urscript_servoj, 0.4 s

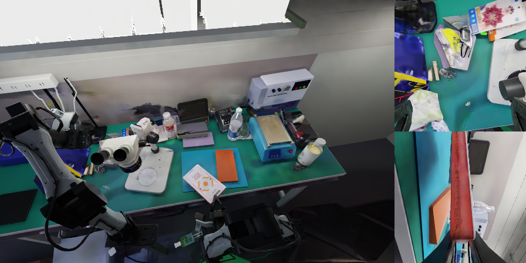R joints 102 124 56 -75 80 47, 113 -49 75, 99 7 -10, 9 13 99, 15. L joints 41 89 110 -87 18 37, 273 482 315, 49 2 -87, 1 -100 -2, 98. Camera -129 21 862, 62 0 -78, -3 -100 -2
servoj([1.7830, 2.1708, 0.9715, -1.3069, 1.3994, 0.8229]) # right
rq_move(215) # right
servoj([0.7199, 1.5610, 1.9250, -1.5237, 0.3112, 0.6472]) # left
rq_move(0) # left

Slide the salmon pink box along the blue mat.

servoj([1.7780, 2.2504, 0.9704, -1.2080, 1.3953, 0.8051]) # right
rq_move(255) # right
